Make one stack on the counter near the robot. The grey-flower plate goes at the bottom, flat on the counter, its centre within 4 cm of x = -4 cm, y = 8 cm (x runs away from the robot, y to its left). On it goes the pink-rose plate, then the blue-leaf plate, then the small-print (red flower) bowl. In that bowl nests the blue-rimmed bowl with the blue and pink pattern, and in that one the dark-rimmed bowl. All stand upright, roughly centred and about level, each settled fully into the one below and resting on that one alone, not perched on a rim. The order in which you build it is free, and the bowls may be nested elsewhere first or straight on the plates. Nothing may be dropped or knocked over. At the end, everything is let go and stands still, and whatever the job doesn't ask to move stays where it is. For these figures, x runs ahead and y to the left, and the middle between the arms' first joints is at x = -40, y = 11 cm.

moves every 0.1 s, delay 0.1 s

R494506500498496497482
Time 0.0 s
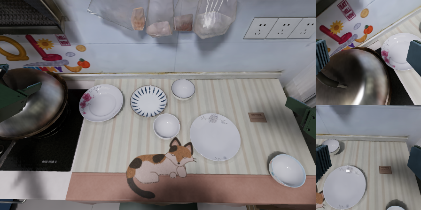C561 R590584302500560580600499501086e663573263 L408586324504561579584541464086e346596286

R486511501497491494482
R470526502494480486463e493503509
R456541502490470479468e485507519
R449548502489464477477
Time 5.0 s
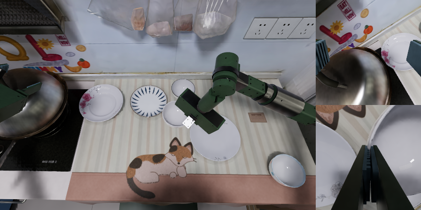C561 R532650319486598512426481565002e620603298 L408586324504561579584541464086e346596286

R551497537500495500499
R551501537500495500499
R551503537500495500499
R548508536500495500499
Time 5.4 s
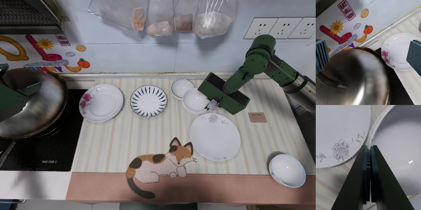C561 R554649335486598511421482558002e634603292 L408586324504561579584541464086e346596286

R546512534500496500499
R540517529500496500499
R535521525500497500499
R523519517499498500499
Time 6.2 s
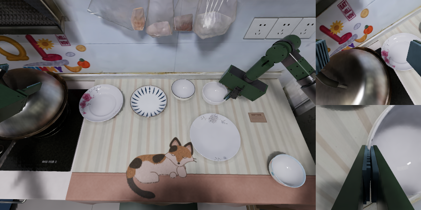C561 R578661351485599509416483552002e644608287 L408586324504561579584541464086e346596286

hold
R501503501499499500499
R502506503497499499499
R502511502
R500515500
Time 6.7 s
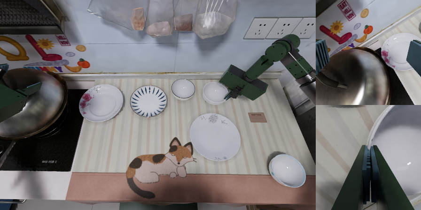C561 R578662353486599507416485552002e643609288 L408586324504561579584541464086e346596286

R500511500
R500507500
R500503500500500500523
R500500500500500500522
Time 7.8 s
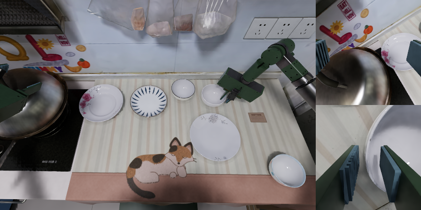C561 R578664352485599507416484551023e643609287 L408586324504561579584541464086e346596286

R504472497500504502500
R506468491496520510510
R506467485492535518510
R508478483486539520505
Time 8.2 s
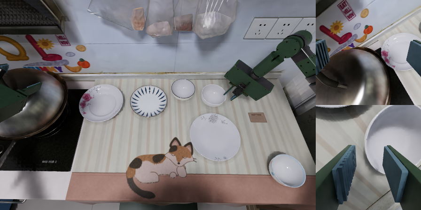C561 R579651348473596507437477574033e649608283 L408586324504561579584541464086e346596286

R508491482480539521500
R508497481474538519500
R508499481469536518500
R507501482464532514500
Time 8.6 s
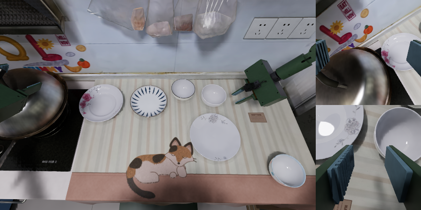C561 R581648341451587499487494599034e657612276 L408586324504561579584541464086e346596286

R507504482461529511500
R506507482458526506500
R506512481455523502500
R505520482455519497500
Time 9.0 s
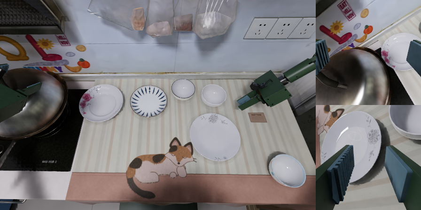C561 R585650333432569474530558575034e657618275 L408586324504561579584541464086e346596286

R505528483455516494500
R502526488467511495500
R501522493480506496500
R500511496491502498500
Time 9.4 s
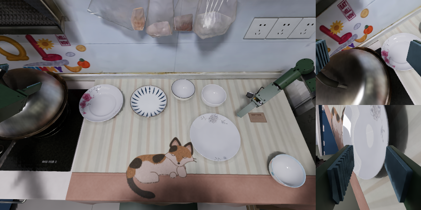C561 R586660328430556456545583535034e652623279 L408586324504561579584541464086e346596286

R499503499
hold
hold
hold
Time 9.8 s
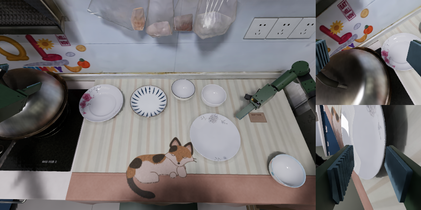C561 R586662327430555454546584530034e650625280 L408586324504561579584541464086e346596286

hold
R499507499
R498515498
R491517494
R485516490
R484513488
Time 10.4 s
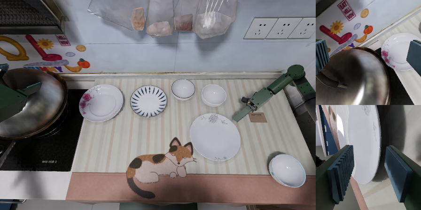C561 R583667326431555453545584531034e650627279 L408586324504561579584541464086e346596286

R485509488
R488506491
R492505494
R496502497
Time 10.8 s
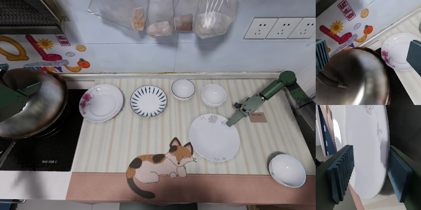C561 R577670322431555453545584531035e651631277 L408586324504561579584541464086e346596286

hold
hold
hold
R500499500500500500465
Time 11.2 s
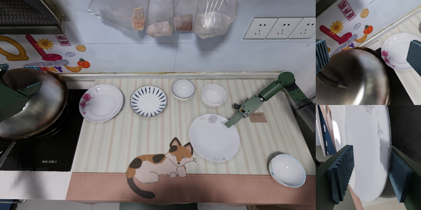C561 R577671321431555453545584531035e652631277 L408586324504561579584541464086e346596286

R500499500500500500465
R500499500500500500480
hold
R500493500
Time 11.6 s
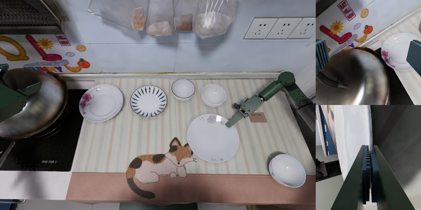C561 R576670321430554453545584531002e652631276 L408586324504561579584541464086e346596286

R500487500
R488481495500503500498
R475476489500505500498
R456483481500508501498
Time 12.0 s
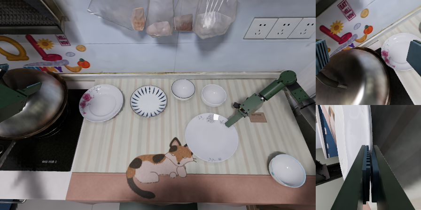C561 R573666319430555455547583528002e654630275 L408586324504561579584541464086e346596286

R443493475500511501498
R438498471500512501498
R437498471500512502498
R440500473500511502498
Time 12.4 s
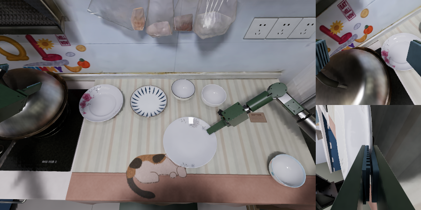C561 R549663310423555467551584519002e657633271 L408586324504561579584541464086e346596286

R443502474500510501498
R459503481501507501498
R474503488501504501498
R488502495
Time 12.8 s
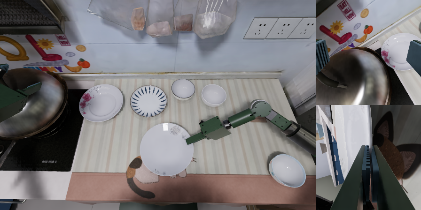C561 R528665301419554479553584512002e656637270 L408586324504561579584541464086e346596286

R497500499
hold
hold
R499503500503500501498
R499507500506499501498
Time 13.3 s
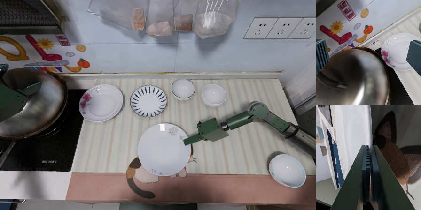C561 R527665300418554480553584513002e655637270 L408586324504561579584541464086e346596286

R500513500504499501498
R500517500
R500513500
R500507500
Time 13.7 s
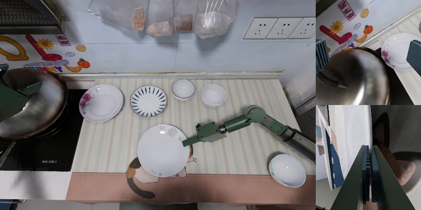C561 R526670300418554481551584517002e655640269 L408586324504561579584541464086e346596286

R500504500500500500516
R500502500500500500516
R501502500500500500526
R501502500500500500518
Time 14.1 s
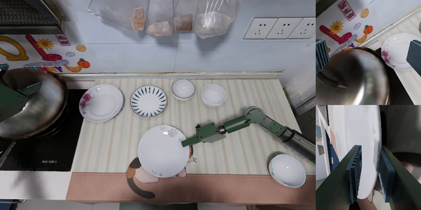C561 R526671300418554481551584517024e655640269 L408586324504561579584541464086e346596286

R500501500500500500505
hold
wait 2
R505499501
R509496502
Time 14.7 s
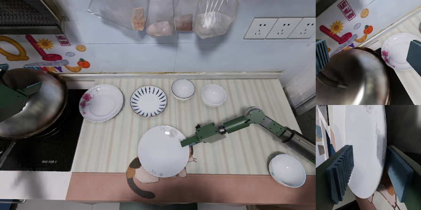C561 R527670301417553481550585518036e656640268 L408586324504561579584541464086e346596286

R518492504
R525488506
R505476512500506499500
R482466516500510498500
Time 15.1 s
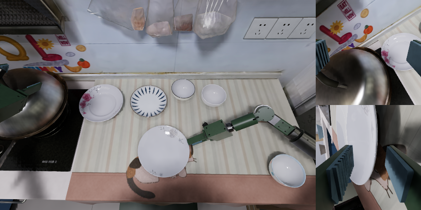C561 R533666304417554484552584514036e657637268 L408586324504561579584541464086e346596286

R456471519500514498500
R440482522500518498500
R432489522501519498500
R430493524501519498500
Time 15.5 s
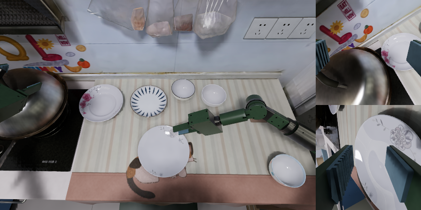C561 R515657312417556502556583501035e649631278 L408586324504561579584541464086e346596286

R428496524500519498500
R427498523500520498500
R429500522500519498500
R430502522500518498500
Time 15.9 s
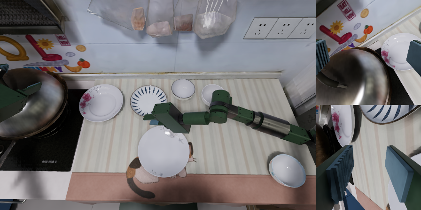C561 R485656324424559527556581481035e623626294 L408586324504561579584541464086e346596286

R434505520499517498500
R438508517499516499500
R456508511499512499500
R471507505499507499500
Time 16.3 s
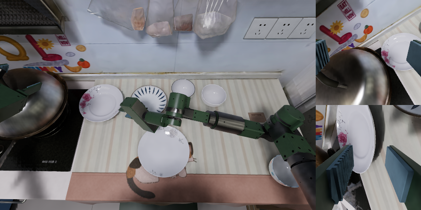C561 R460658333434561544551579467035e592627300 L408586324504561579584541464086e346596286

R487504502499503500500
R496501500
hold
hold
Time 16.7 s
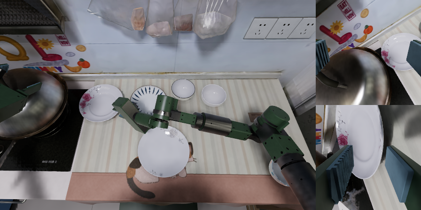C561 R455660335437562547550579464035e584628300 L408586324504561579584541464086e346596286

hold
R499505500
R498511500
R494517503
R491520505
R488516507
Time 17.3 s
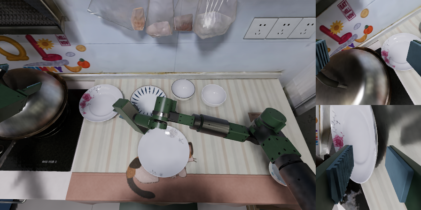C561 R454665336437562547550578463035e583631299 L408586324504561579584541464086e346596286

R487512508
R487509508
R488508507
R491506505
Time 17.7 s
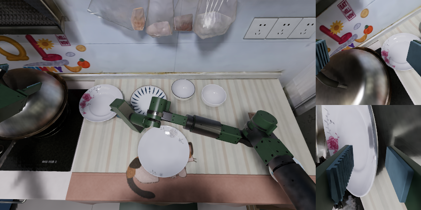C561 R449670340437562547550578463035e578633298 L408586324504561579584541464086e346596286

R494504503
R497502502
hold
hold
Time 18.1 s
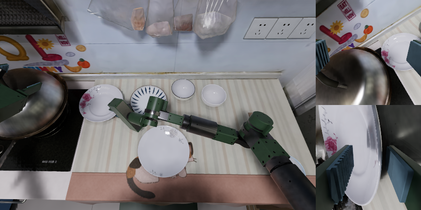C561 R447672341437562547550578463035e576634297 L408586324504561579584541464086e346596286

hold
hold
R500499500500500500464
R500499500500500500464
R500499500500500500480
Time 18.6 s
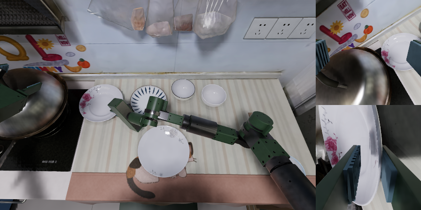C561 R447672341437562547550578463011e576634297 L408586324504561579584541464086e346596286

hold
R499493500
R500486500
R507475496501498500498
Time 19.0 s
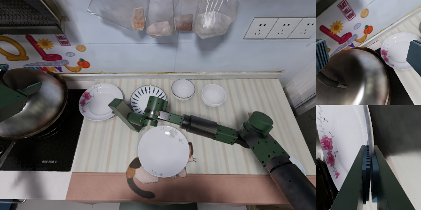C561 R448672341438563546551578463002e577633297 L408586324504561579584541464086e346596286

R515467493501495500498
R532470485500490500498
R547476480500486500498
R557486477500484500498
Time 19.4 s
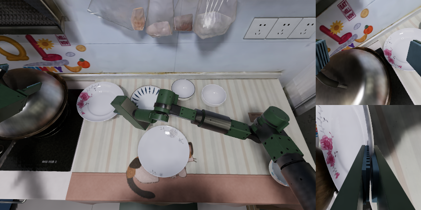C561 R456660334432563539555578469002e588629299 L408586324504561579584541464086e346596286

R561492475500483500498
R563497473500482500498
R564498473499482500498
R564500473499482500498
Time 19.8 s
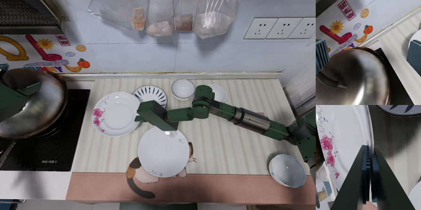C561 R481657322425563519561578486002e616628296 L408586324504561579584541464086e346596286

R564502472499482501498
R562504472499483501498
R560506473499483500498
R555510475499484500498
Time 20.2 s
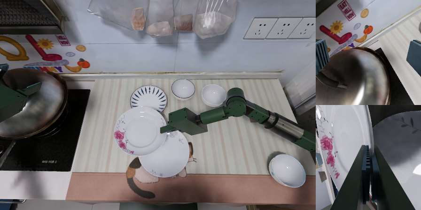C561 R506658309422563497563578503002e639631285 L408586324504561579584541464086e346596286

R550512477499486500498
R536511484499491500498
R523509490499494500498
R510504496500497500498
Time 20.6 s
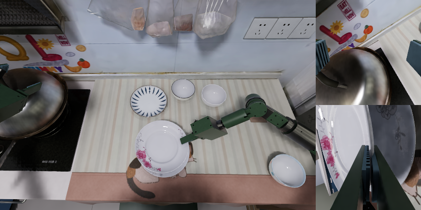C561 R525663301424563482561578513002e651634276 L408586324504561579584541464086e346596286

R502501499
hold
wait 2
R499504501502500498498
R499509502503500496498
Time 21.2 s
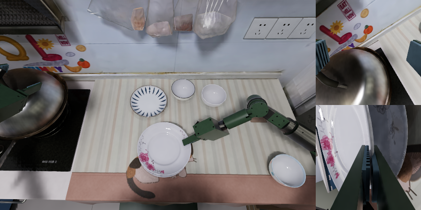C561 R526664300425563481562577515002e652634275 L408586324504561579584541464086e346596286

R499515502502500498498
R499519501
R500515500
R500508499
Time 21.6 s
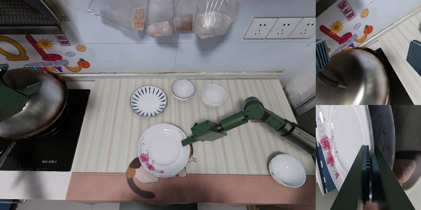C561 R526670301426566483564575516002e652635275 L408586324504561579584541464086e346596286

R499502499500500500514
R498499499500500500507
R498497499500499499508
R498497499500500499506
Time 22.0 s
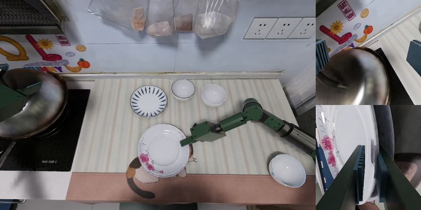C561 R525670300426565483563576517013e651636275 L408586324504561579584541464086e346596286

R498498500
R500500500
hold
hold
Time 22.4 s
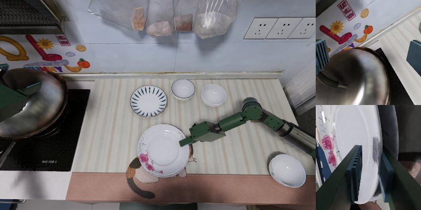C561 R525670300427566483564575516016e651636275 L408586324504561579584541464086e346596286

R504497501
R508494501
R515488503
R521483505
R510481521501509498511
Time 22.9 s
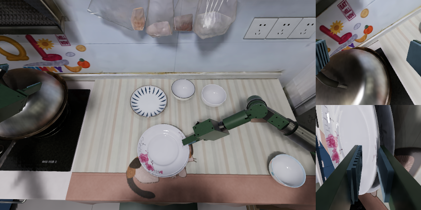C561 R529664302426565483563576516016e652632275 L408586324504561579584541464086e346596286

R496482535501517496511
R477487549500527493506
R463493560499534491500
R459496560500534491500
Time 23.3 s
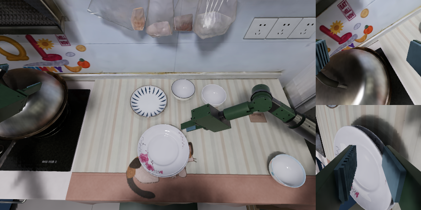C561 R525660318430571506571570492029e649625280 L408586324504561579584541464086e346596286

R459498558499533491500
R470500541499523493500
R481502524499513496500
R492503510500506498500
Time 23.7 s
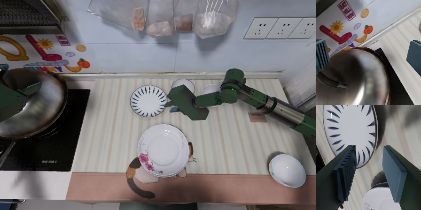C561 R511659339445578530568562462029e630616294 L408586324504561579584541464086e346596286

R497501502
hold
hold
hold
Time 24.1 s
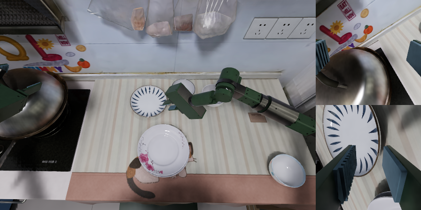C561 R510660341448579532567562459029e627617295 L408586324504561579584541464086e346596286

R500507501
R498514502
R494520504
R492524505
R490521505
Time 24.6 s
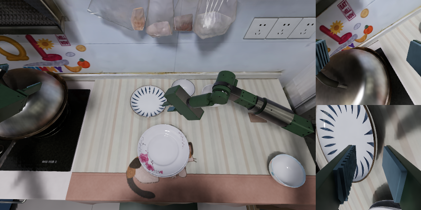C561 R508665343448579533568561459029e625619295 L408586324504561579584541464086e346596286

R489517506
R491512504
R494508502
R497504501
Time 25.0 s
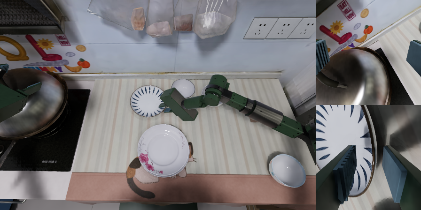C561 R505672345448579532568561459029e622623296 L408586324504561579584541464086e346596286

hold
hold
hold
R500500500500500500470
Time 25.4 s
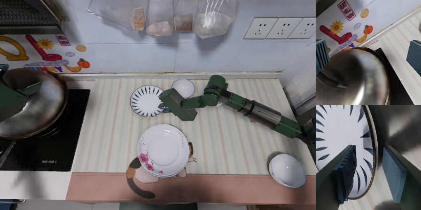C561 R504672345448579532568561459029e621623296 L408586324504561579584541464086e346596286

R500499500500500500470
R500499500500500500486
R500499500500500500495
R500494500500500500495
